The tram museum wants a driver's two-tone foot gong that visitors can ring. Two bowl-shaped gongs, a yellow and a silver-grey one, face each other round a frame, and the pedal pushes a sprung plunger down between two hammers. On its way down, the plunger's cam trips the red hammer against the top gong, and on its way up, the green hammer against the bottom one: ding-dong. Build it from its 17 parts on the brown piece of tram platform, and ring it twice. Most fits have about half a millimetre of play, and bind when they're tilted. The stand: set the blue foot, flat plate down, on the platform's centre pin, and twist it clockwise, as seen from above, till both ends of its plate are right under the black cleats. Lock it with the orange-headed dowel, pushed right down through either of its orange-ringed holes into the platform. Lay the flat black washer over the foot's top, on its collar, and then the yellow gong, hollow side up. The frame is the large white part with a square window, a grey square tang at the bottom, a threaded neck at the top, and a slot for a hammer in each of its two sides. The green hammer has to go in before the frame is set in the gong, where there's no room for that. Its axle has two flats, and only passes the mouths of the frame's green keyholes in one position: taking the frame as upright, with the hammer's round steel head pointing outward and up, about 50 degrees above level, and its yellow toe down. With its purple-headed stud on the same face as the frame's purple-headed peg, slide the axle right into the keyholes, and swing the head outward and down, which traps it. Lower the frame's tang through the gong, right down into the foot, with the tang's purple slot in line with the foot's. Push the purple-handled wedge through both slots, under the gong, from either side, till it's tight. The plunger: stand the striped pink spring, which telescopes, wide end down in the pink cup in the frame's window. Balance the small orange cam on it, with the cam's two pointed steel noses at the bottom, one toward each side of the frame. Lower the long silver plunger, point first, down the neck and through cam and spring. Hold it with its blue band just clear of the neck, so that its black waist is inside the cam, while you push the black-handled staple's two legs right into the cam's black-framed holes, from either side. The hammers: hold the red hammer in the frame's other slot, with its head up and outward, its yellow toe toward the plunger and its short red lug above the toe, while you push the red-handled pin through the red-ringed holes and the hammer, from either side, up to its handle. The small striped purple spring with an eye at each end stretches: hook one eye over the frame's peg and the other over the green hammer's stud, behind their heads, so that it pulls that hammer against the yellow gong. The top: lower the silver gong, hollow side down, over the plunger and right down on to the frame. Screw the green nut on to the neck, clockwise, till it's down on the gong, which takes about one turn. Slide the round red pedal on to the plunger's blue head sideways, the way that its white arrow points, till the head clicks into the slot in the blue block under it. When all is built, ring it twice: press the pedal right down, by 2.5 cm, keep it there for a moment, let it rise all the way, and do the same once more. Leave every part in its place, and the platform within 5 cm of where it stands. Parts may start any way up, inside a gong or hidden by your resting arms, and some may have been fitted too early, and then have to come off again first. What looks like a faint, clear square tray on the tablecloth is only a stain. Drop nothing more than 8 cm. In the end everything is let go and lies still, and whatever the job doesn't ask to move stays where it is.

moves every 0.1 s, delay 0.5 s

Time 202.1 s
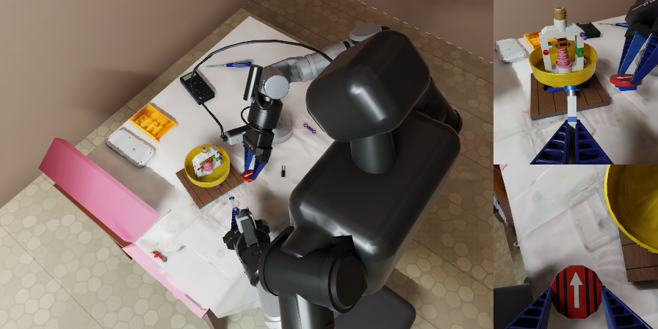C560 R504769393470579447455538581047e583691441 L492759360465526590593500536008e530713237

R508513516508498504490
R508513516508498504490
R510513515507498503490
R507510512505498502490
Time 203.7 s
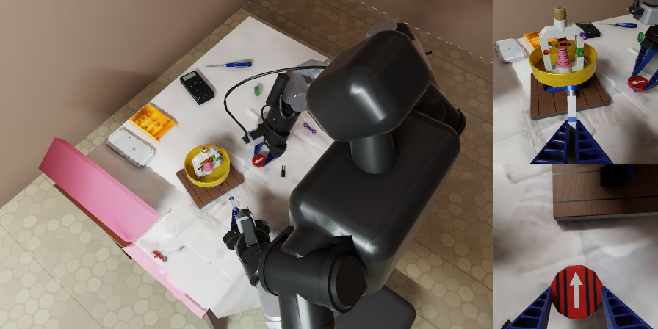C560 R511785413461587470445504583047e594691442 L492759360465526590593500536008e530713237

hold
hold
hold
hold
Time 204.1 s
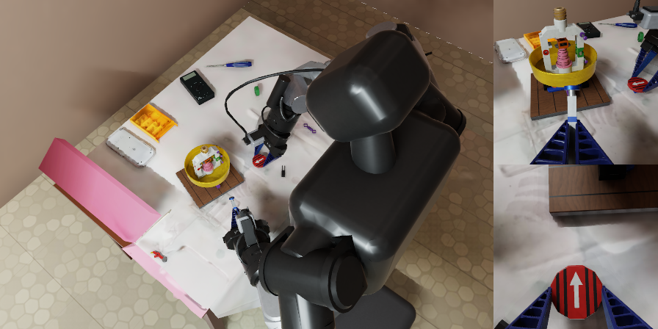C560 R512787414461587471445504583047e594692442 L492759360465526590593500536008e530713237

hold
hold
R500501500
R500503500
R500504500
R501505500
R500503501
hold
R500500500
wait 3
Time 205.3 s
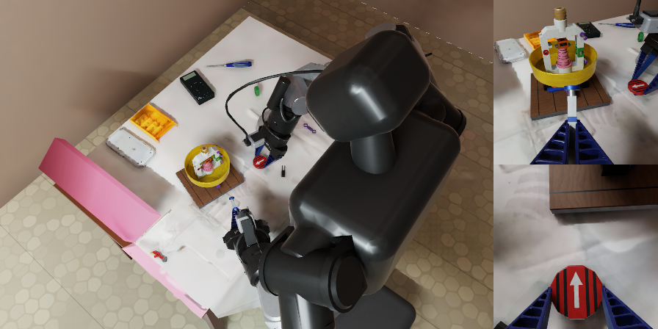C560 R512788413461587470445504583047e594692441 L492759360465526590593500536008e530713237

R500500500500500500514
R500500500500500500514
R500500500500500500512
hold
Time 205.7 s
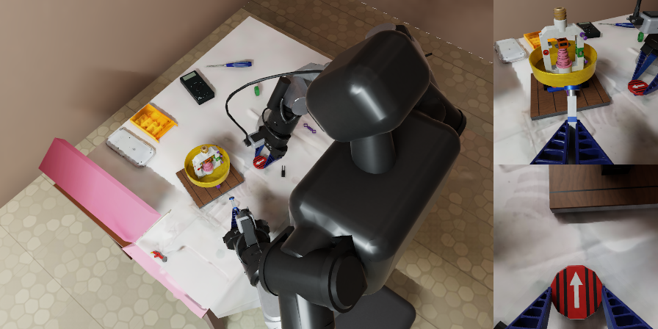C560 R512788414461587471445504583047e594692441 L492759360465526590593500536008e530713237

hold
hold
hold
R503485501
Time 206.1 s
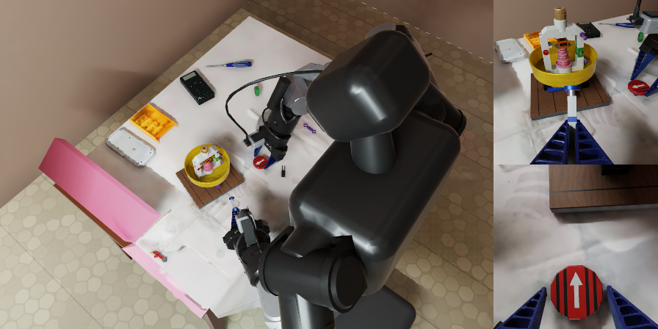C560 R512788414461587471445504583060e595692441 L492759360465526590593500536008e530713237

R505471502
R496459491498501501464
R490454476495502501464
R487453468490503502478
R486455469488505503495
R487460470486506503500
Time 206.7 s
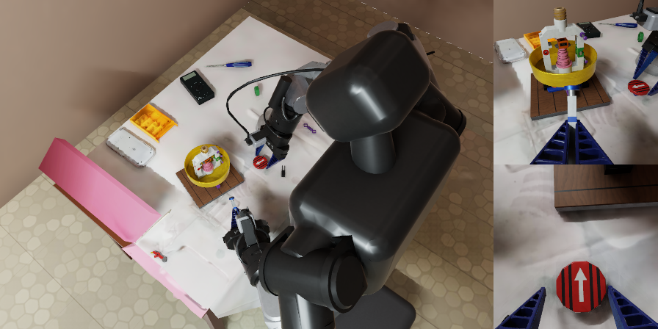C560 R514783414461587470445504584060e596689442 L492759360465526590593500536008e530713237

R486463469484506503500
R487472472484507502500
R488478472484507502500
R489486470483507502500
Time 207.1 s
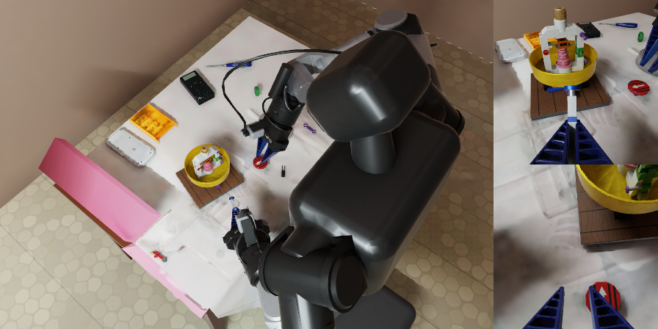C560 R510765402458582461451515586025e597684444 L492759360465526590593500536008e530713237

R489492470483508503500
R490500473483508502500
R491503475484507502500
R494503487491505501500
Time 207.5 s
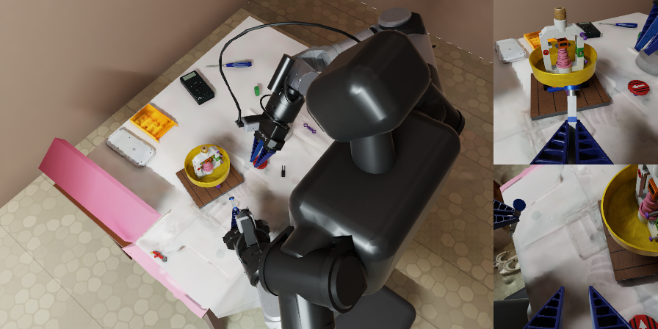C560 R504753389451569447459535584025e598684443 L492759360465526590593500536008e530713237

R495502489491504501500
R493501487489505501500
R495504488490505500500
R496501494495503501500
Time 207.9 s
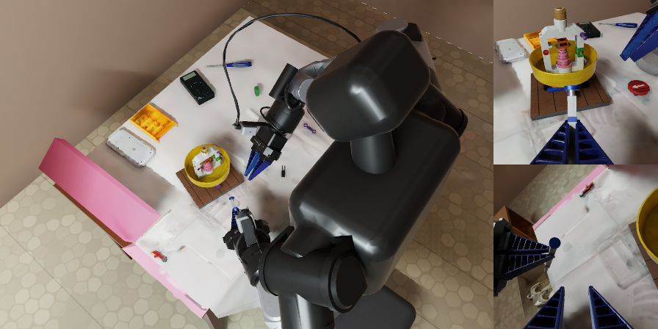C560 R500752376442552438466554577025e599693441 L492759360465526590593500536008e530713237

R496501496495503501500
R495500495494503501500
R497502495495502500500
R496501496496502501500
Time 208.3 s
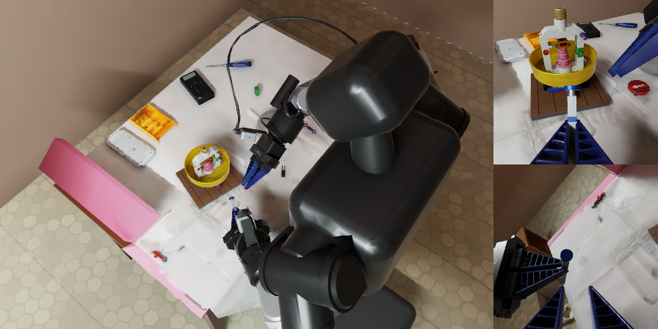C560 R498752371438544435469563571025e600699438 L492759360465526590593500536008e530713237

R496500496496503501500
R497501496496503501500
R497500495496502501500
R498500498497501500500
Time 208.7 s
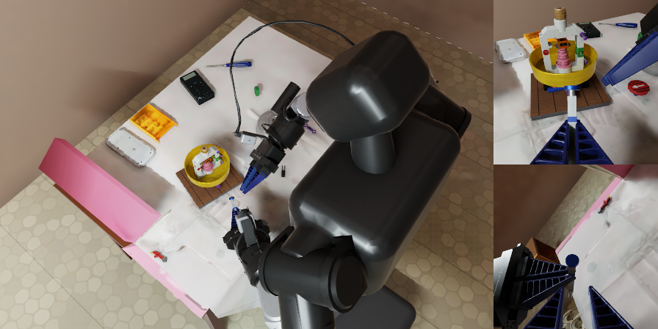C560 R497753369436538434471568567025e601703435 L492759360465526590593500536008e530713237

R498500501
R499500502
hold
hold
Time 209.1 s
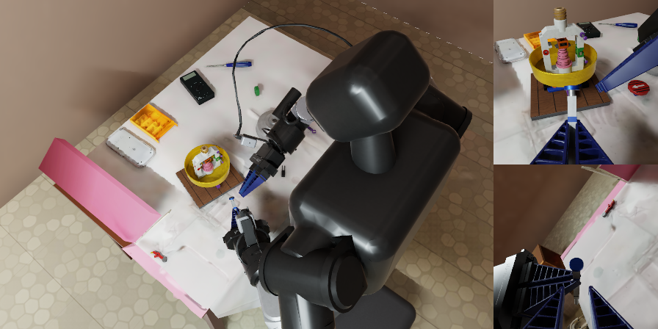C560 R496753366433534433472572564025e602706433 L492759360465526590593500536008e530713237

hold
R496501498
R494503495
R493504493
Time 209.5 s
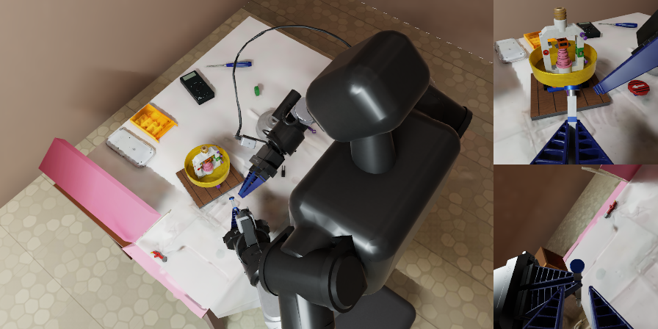C560 R496753366433533433472572563025e602708432 L492759360465526590593500536008e530713237

R493504494
R495502496
R496502496
R495502496
R495502496
R495502496
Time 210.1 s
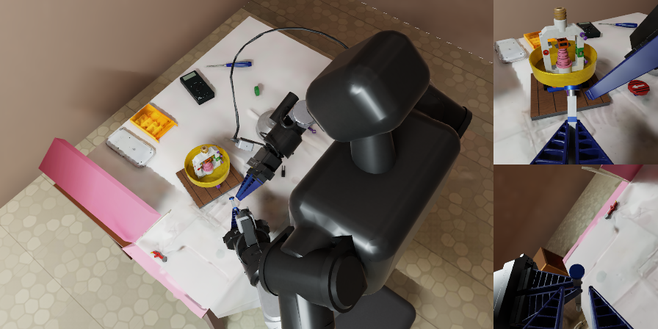C560 R494755364433533433472572563025e600709432 L492759360465526590593500536008e530713237

R496502496
R498501498
hold
R499501500501500500476
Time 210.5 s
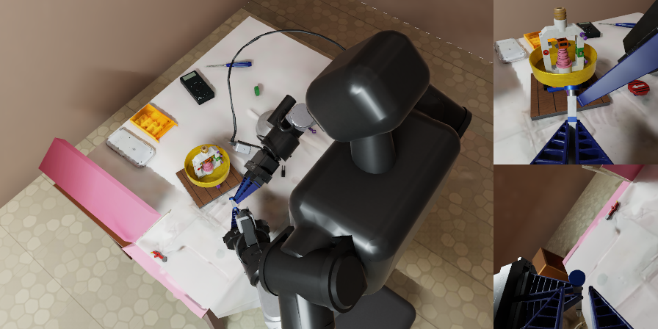C560 R492755363433533433472572563025e597710431 L492759360465526590593500536008e530713237

R499501500501500500476
R499500500500500500489
R500499500500500500493
R500500500500500500493
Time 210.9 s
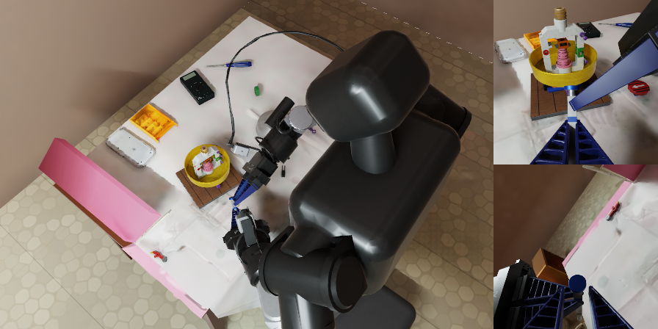C560 R491756362433533433472572563025e596710431 L492759360465526590593500536008e530713237

R500500500500500500493
hold
hold
hold
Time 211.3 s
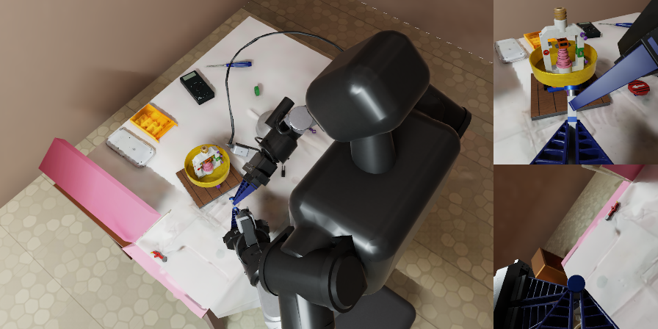C560 R491756362433533434473572564008e596710431 L492759360465526590593500537008e530713237

hold
L500500500501500500514
L500500500501500500512
L500500500500500500509e497500499
Le494499498
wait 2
R496501508505499503493
R493502516510497506493
R491498522513496508493
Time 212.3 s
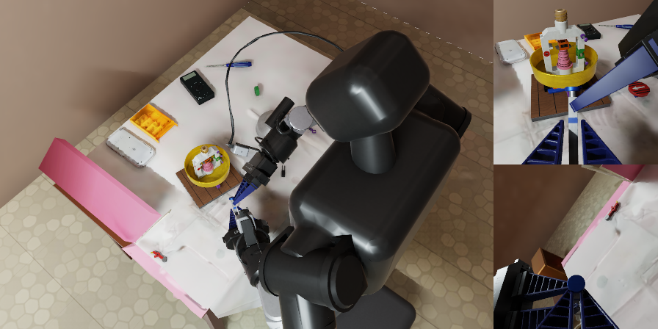C560 R491756362433533434473572564008e596710431 L492759361465525590593500536019e531713238

R490494524515495508493
R491482521515495508493
R493471518514495509493
R496476509509497506493
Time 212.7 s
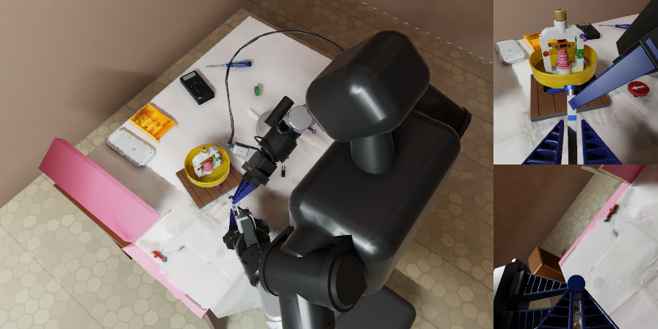C560 R490757364433535434468566568008e595708433 L492759361465525590593500536019e531713238

R497476506508498505493
R498469506509496506493
R497466506509496506493
R497467507509497505493 L504504508498503499510
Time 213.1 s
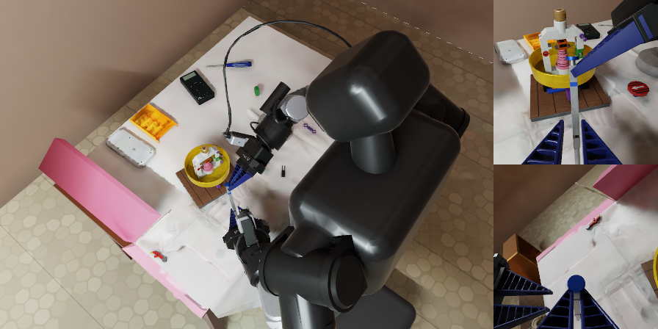C560 R487749374433542438456545578008e593701437 L492759361465525590593500536019e531713238

R498465506509497505493 L508507516496506499510
R497466505508497506493 L509506518496507500506
R495467507508497505493 L512508522496508499500
R494467511508497505493 L515510527495509499500
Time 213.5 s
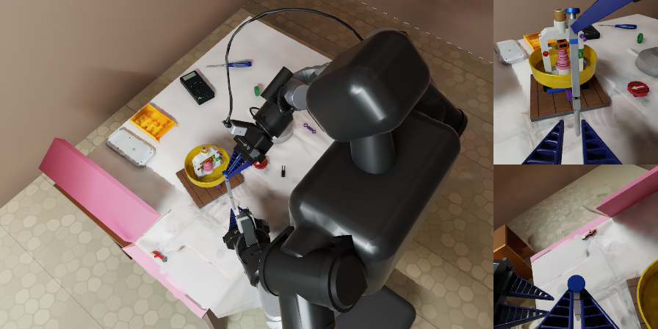C560 R486738377433545441450532581008e593691441 L492760361465526590593500536021e525714238

R493467511507497505493 L513510526495509499500
R491471515507498504493 L514511525495509499500
R486472520507498505493 L515513526494509500500
R486475521506498504493 L515511525495508499500
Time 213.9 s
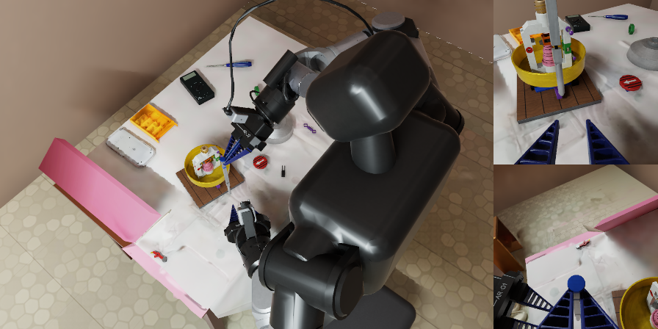C560 R485727379433547443446520582008e592684444 L496763367474532591596500528028e511716242

R483481523504499503493 L517511523496508499500
R479485526503500503493 L519513522496507500500
R480488526503500502493 L519513521496506500500e494510526
R484494521 L522513519497506500500
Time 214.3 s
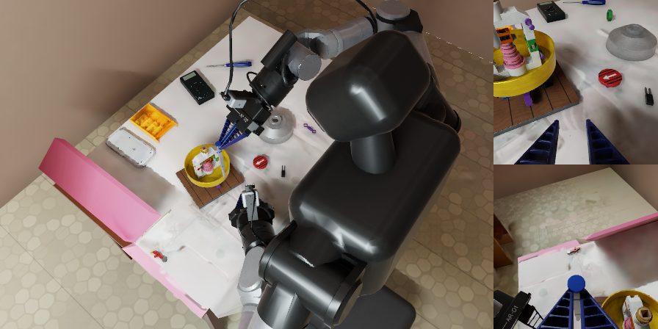C560 R482714385432549445441508580008e590678445 L502768378486540590599500515028e497720253

R486501518501500501493 L524514518498506500500
R489504514 L522514515498505499500
R494501507 L520513513498503500500
R497498502 L520512511499503500500
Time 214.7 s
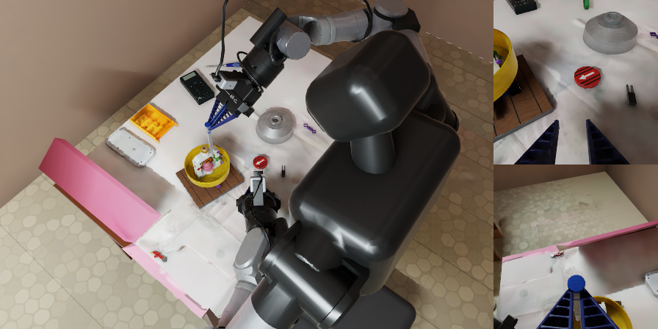C560 R475709395431550447440502580008e587676445 L510772387496546589600500505028e490724265

R499498500 L519510509499503500500
R499498500 L513509507
L509505505499501500500
L507506504499502500500
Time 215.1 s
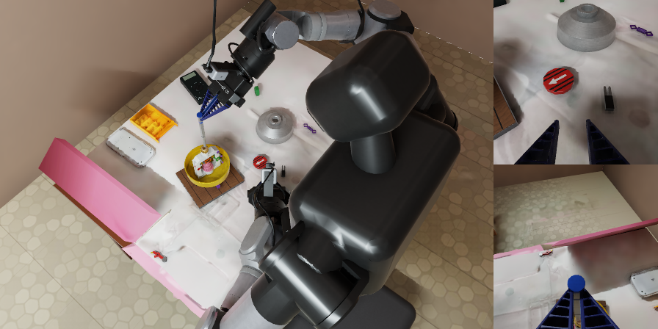C560 R471710400431550448440501580008e584677444 L521778394503548588600500497028e492728275

L507505505
L507504504e507504503
L506503503
L504504502500500499500
